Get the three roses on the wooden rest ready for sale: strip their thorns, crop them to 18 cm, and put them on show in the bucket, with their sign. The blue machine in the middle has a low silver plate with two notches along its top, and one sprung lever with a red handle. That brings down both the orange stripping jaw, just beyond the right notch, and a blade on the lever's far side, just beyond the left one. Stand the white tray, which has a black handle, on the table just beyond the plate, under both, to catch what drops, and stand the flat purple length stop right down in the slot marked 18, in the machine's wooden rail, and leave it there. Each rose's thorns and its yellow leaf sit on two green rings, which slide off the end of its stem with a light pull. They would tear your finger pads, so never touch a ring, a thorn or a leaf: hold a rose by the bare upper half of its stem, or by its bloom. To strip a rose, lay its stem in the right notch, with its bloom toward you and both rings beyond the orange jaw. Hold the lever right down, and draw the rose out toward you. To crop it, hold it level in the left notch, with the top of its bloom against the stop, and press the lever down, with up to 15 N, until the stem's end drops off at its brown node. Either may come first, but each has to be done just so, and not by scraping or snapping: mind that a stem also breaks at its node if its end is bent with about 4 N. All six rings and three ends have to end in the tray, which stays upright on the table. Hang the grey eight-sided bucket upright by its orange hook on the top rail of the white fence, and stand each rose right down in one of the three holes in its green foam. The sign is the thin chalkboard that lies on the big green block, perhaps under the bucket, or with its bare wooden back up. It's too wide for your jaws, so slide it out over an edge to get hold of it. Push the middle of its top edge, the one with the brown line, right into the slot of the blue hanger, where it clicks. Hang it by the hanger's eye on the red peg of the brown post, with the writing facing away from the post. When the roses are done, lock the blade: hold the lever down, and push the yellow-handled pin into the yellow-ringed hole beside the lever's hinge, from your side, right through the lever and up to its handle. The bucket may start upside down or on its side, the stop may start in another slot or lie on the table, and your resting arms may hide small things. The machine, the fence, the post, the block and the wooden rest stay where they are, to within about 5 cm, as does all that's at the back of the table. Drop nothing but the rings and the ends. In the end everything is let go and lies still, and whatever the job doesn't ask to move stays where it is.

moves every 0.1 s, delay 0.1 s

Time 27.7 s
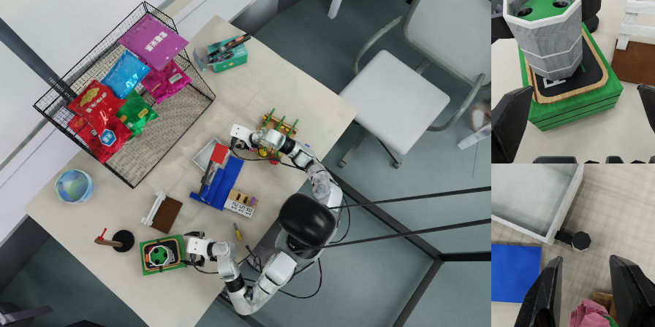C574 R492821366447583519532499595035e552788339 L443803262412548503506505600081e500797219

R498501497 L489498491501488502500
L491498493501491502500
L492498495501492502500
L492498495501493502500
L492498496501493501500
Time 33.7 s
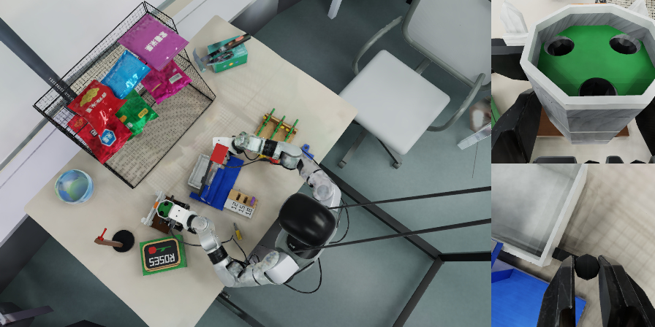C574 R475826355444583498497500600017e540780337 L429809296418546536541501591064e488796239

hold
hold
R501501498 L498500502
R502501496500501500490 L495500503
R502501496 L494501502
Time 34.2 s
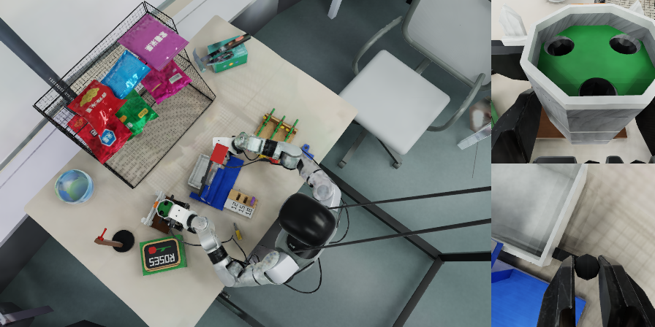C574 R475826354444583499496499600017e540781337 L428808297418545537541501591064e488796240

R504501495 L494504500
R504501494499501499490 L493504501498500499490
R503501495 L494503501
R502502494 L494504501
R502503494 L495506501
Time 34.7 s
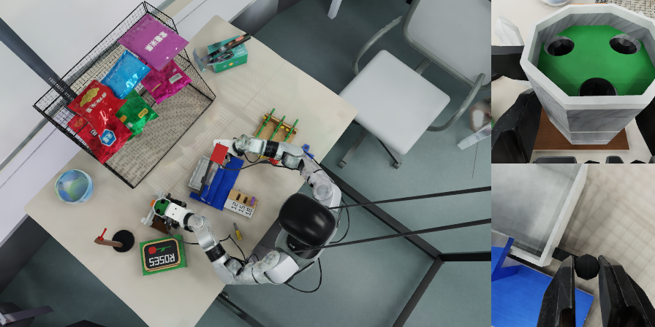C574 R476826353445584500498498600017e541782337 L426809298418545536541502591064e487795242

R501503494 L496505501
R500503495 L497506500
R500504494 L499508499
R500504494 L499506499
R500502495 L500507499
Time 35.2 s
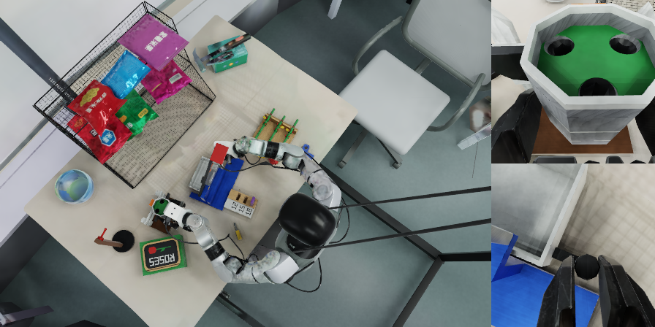C574 R476827351445584500498498600017e542783337 L425811299418545536541502591064e487795243

R500501497 L500510499
R500502497 L500509499
R500502497 L500510498
R500502497 L500511498
R500501498 L500509498
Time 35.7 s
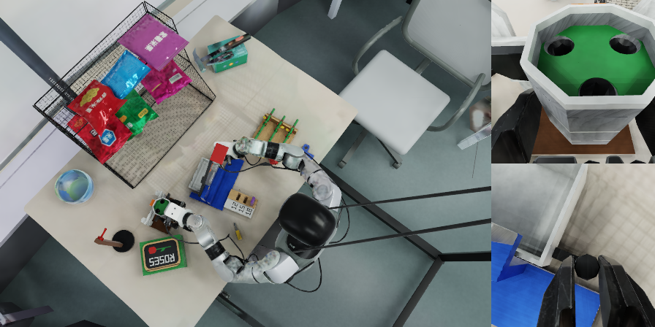C574 R476827351445584500498499600017e542783337 L425813299418545536541501591064e488796243

L500509498
L500510498
L501509498
L501507498
L501504499
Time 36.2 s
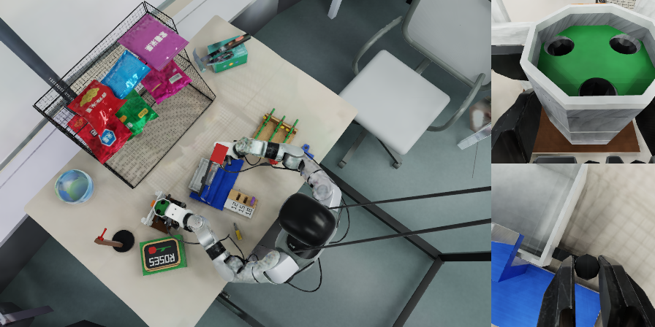C574 R476828351445584500498499600017e542783337 L425815298418545536541502591064e488796243

L500503499
L501504499
L500503498
L500502499
hold
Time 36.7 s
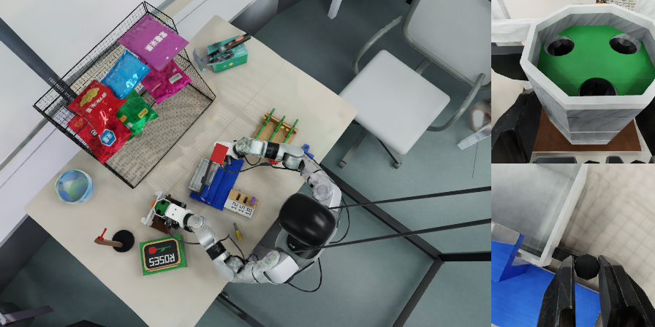C574 R476828351445584499498499600017e542783337 L425816298419546536541502591064e488796243

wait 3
R500502500 L500501499500500500514
R500504500 L500501499500500500510
R500505500 L500500499500500500515
R500505501 L501501499499500500508
R501504501501501500516 L512495494499500500505
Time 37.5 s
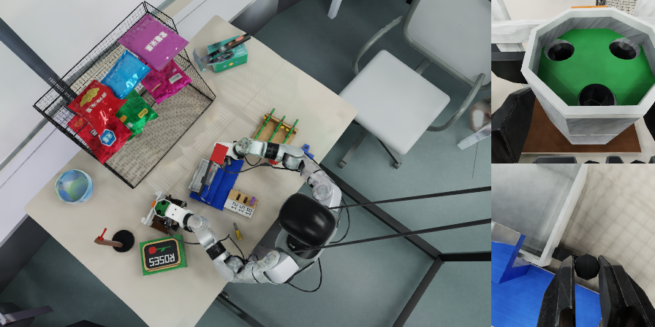C574 R476828350444583499498500600017e543784337 L424816298418545536541501591080e489797242

R501503501501501499516 L524489490
R515497502501500499513 L533482488502499500500
R528492502 L536478489504498500500
R524491502 L525483493504499500500
R523491491503498501500 L523484492507495499500
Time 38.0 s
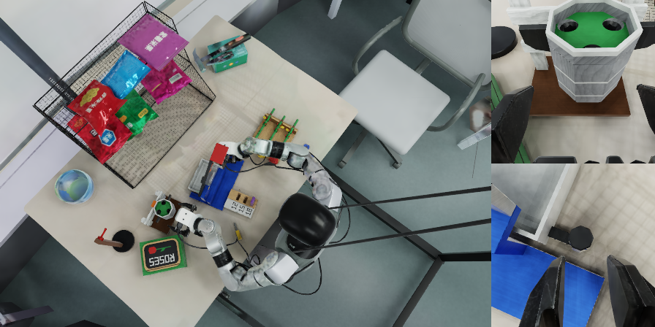C574 R482827351445583499498500600031e549786339 L436811293418545535540501592080e493800235

R527492485505496503500 L524487487509491498500
R531491485507495503500 L527488486510490497500
R528486482508493505500 L521487485510490498500
R529486480509492505500 L517487482510489498500
R533487480510492505500 L515489479511489498500
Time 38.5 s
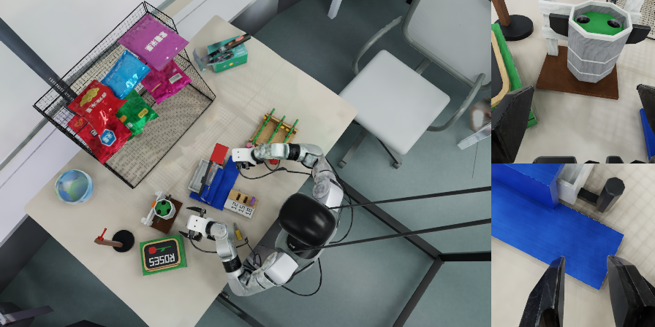C574 R495824343441581501490492599031e562790340 L445806286414543527525490596080e498803231

R522490486507495504500 L510492486508493499500
R522487489508494504500 L504493483508492499500
R527485490509493503500 L500494477508491498500
R534483488511491503500 L498494470510489497500
R531477493510490502515e538470504 L494494467510489498500
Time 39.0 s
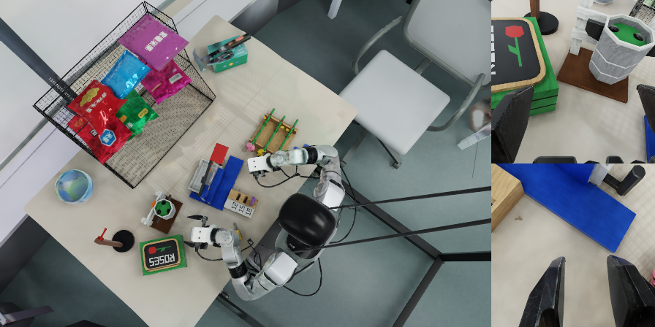C574 R507818336436577503479479595031e576787340 L447803276412543520511478597080e503805227

R529471501509489501515e537458505 L489494464510488498500e512502489
R526469505508489500509 L487495464510488498500e511501490
R523470509503489499500 L488497464510488498500
R522470517502489497500 L489500465509488498500
R520469525502490496500 L489501465509488498500
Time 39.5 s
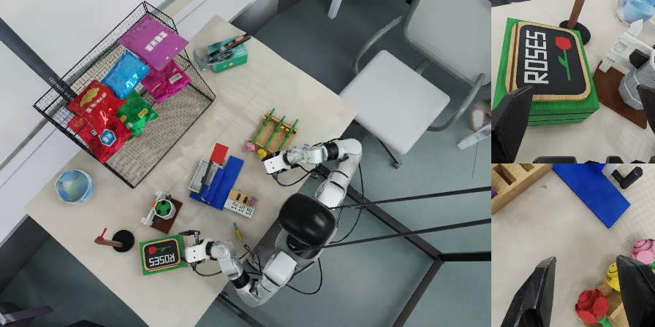C574 R520808337440580496461475588046e591773339 L441801261410542510494465593080e507805223

R525476526501490495500 L492504468510487498500
R532484524500490493500 L495507470511487497500
R533491522500492492500 L497508474510488497500
R534498519501492493500 L498509478509489497500
R537507515500492492500 L499511482509489497500
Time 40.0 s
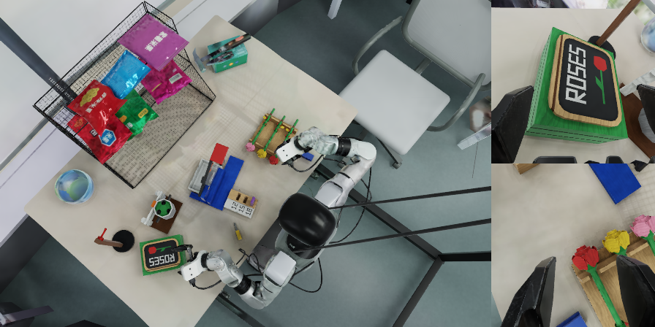C574 R533802343450585483444483581046e599768334 L438802249410544500477452585080e511806222

R541514513500492491500 L500513484509488497500
R528509511501495493500 L500510489506492498500
R527513512501495493500e507493493 L498511490505492498500
R531518513501494493500e506491494 L496514491506491498500
R537524515500491491500 L495517491509489497500
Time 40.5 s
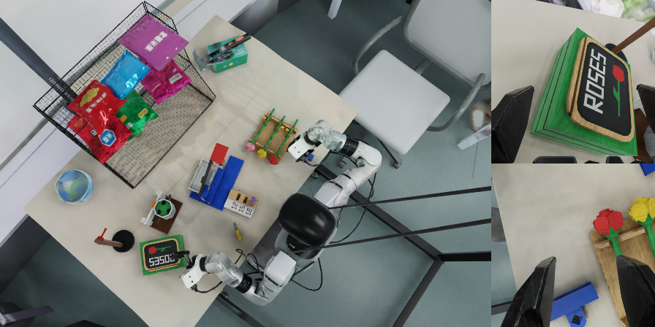C574 R546808346461589476434491574046e603769330 L437806245412547493465444575080e513808224

R525515512501494495500 L497513493506492497500
R524520514500494493500 L495513494505492497500
R525523519501492493500e491488509 L492516495506491497500
R529528523501491491500e486486513 L491520495508490497500
R524521517500493493500 L494516495505493498500
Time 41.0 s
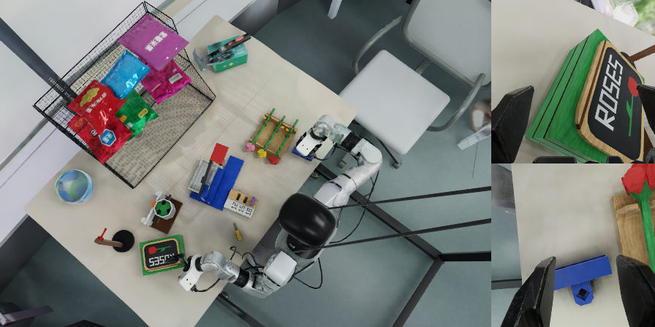C574 R556816353472592474422494563046e601768332 L434812242415550487453437562080e512810229

R518518514499496496500 L498510496502496498500
R516516514499496495500 L500504499
R517516515500496494500e486502511 L502503501
R519517512500497492500e488501509 L502503501
R519515509499499492500 L502503501
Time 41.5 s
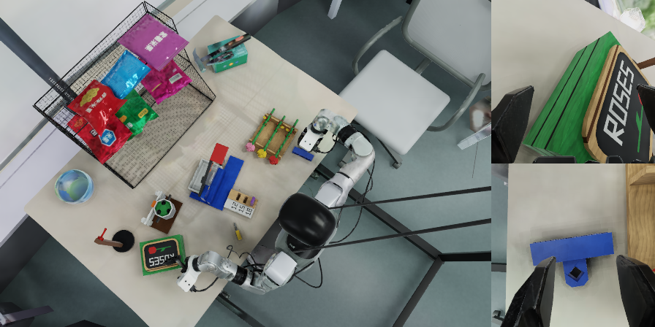C574 R559822359477593472416496554046e596768336 L433814241416552485450436559080e511811231

R514511507499500495500 L502502501
R516511506499500494500 L501502501
R515509507500500495500
R513508508500500495500e493501504
R513508508500500495500e492500505
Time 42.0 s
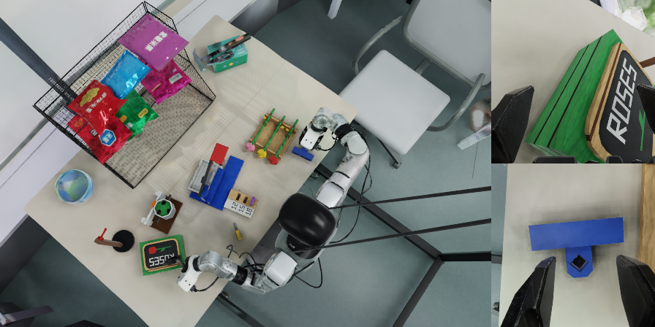C574 R560825361479593471414497551046e593771338 L433814241416552485450437559080e512811231

R513506505500500495500
R511505502500502496500
R509503500500502497500
R508502501500503498500
R508501502500503497500
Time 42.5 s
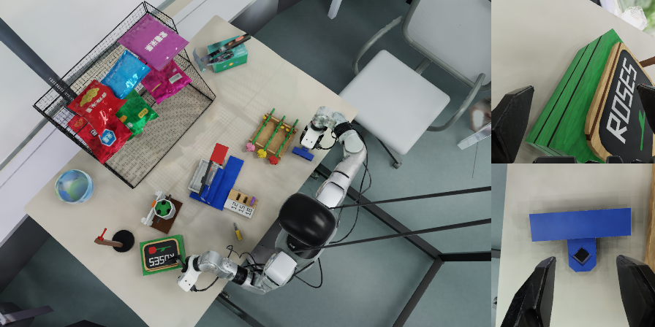C574 R561826362482594470413499550046e591771339 L433814241416552485450437559080e512811231

R507500503500503497500
R505500502
R504500501
hold
hold
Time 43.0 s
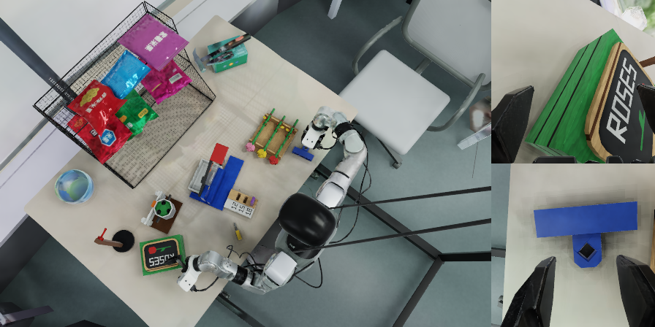C574 R563826362483594471414501551046e591771339 L433814241416552485450437559080e512811231

hold
hold
R498508501500496500500 L499508502
R496516502500493500500 L497515503
R498520499500493499500 L498517504
R503520495500496497500 L499514503
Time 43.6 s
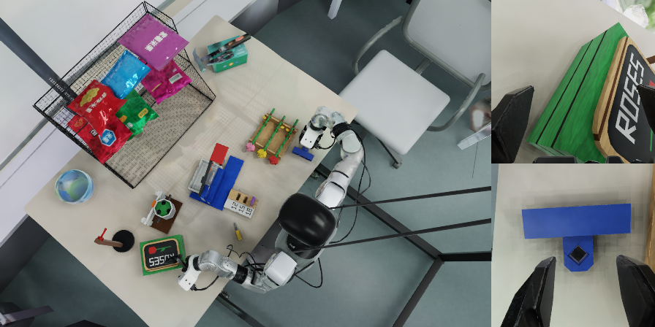C574 R561830363482594470412499547046e589774340 L433818242416553485450437559080e513811232

R503513495500498498500 L501509503
R501510496 L502507502
R500506497499499499460e497496502 L509506502
R500504497500499499460e497494503 L516506504499501500500
R497489492499499500468 L519505504
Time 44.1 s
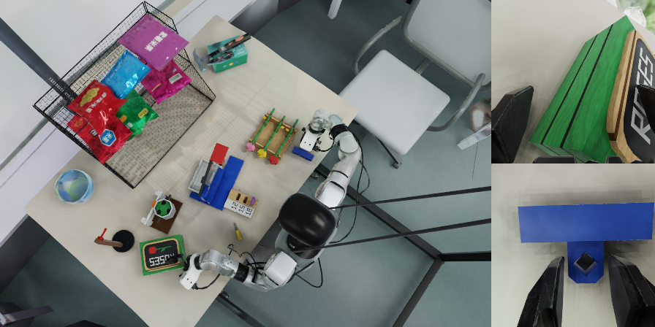C574 R562833362485594471412500547026e588774340 L434820243414549485452435559081e515812233

R492478488499499500475 L516504505
R489473487499499501475 L513504504
R485476489499499503475 L511504504500500499500
R487484492499499503490 L508504503
R491492496 L511504503
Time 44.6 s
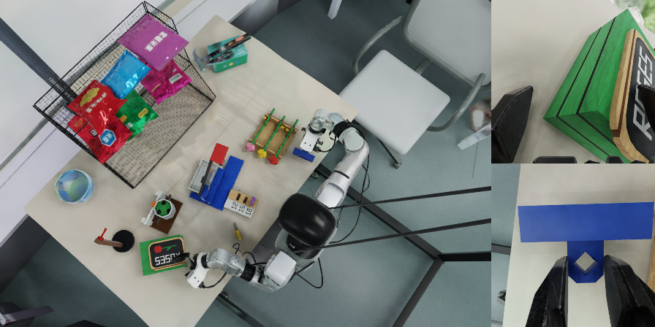C574 R560824358486594470411502546026e591765340 L439820244414548485453434558081e520813233

R495497498 L513505503
R498499500 L514504504
R498499500 L510504503
R498499500e498495501 L509504503499501499500
R498499500e498495501 L510504503
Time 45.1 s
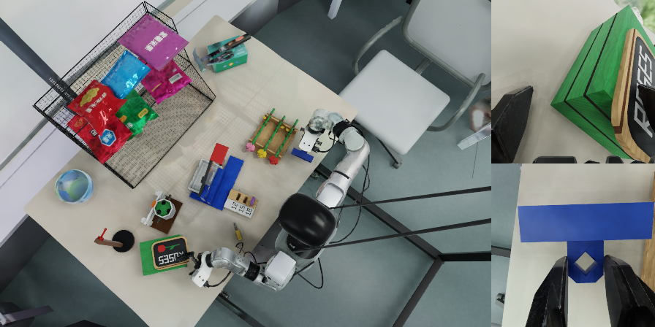C574 R558824358485594469411501546026e591764339 L443820244414548485453434559082e523813233

L511504503
R501502498 L511504503
L510504503
L508504502
L505504502
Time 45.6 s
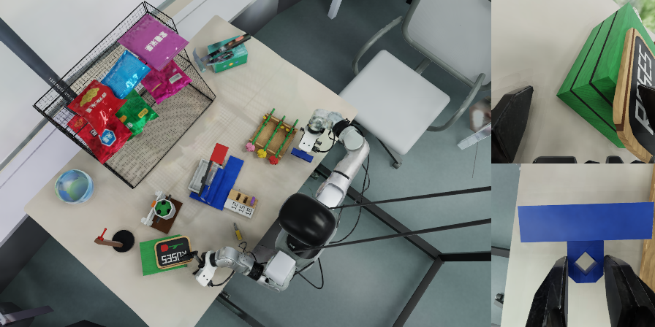C574 R559824357485594469411501545026e590763340 L446820245413547484454434559082e526813233

L504504502
L503505501
L503505501
L503504501
L503504501
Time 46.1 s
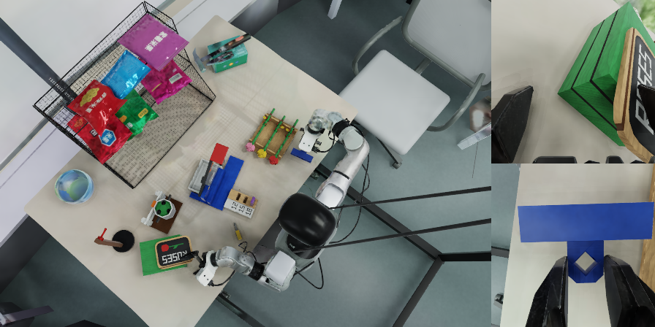C574 R558824357485594469411501545026e590763340 L446820245413547485454434559082e526813233

L502504501
L501503501
L501503501
L501503500
L501502500
L501497500501501501500
L501492501502502502500
L500491502506504506495
L499491503510506509495
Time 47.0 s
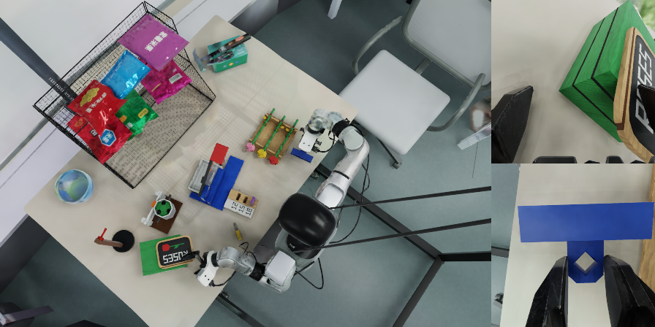C574 R558824358485594469411501545026e590763340 L447820246413548488455433559080e528813232

L498492503513507513493
L497492503515507514495
L496491501510504511500
L496491498505501507500
L496491497502499505500
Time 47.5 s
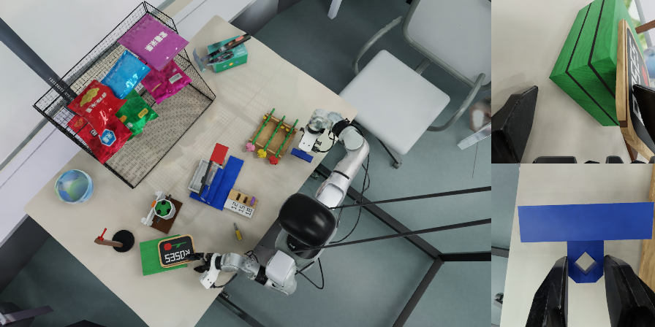C574 R558824358485594469411501545026e590763340 L448821248408539503468421552073e532812230

L496491496501498505500
L496491496501498505500
L496490496500498504500
L497492497500499503500
L498494498
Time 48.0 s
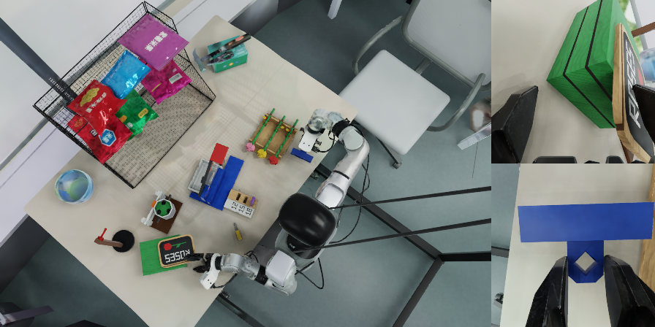C574 R558824358485594469411501545026e590763340 L448820247407538502469420551073e532812230

L498495499
L499497500
hold
hold
hold
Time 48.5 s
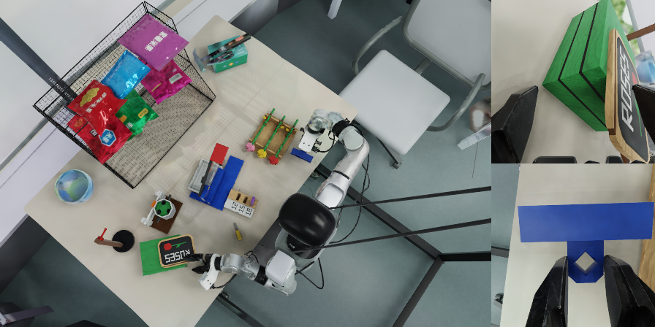C574 R558824358485594469411501545026e590763340 L447818247407536502470419550073e531812229

hold
Le494496487
Le486492475
L501503501e484490473
L502506501
L502505500
L501502498
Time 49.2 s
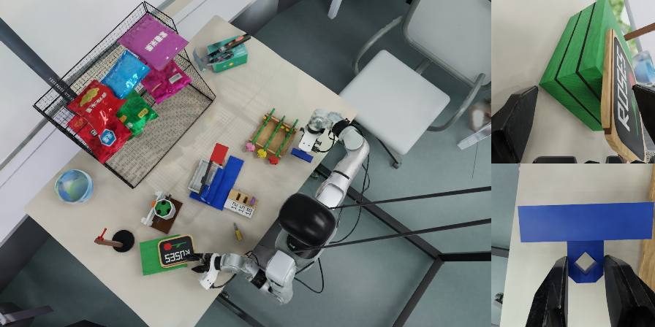C574 R558824358485594469411501545026e590763340 L447818247407536502470419550073e528810223

L500501498
hold
hold
hold
hold
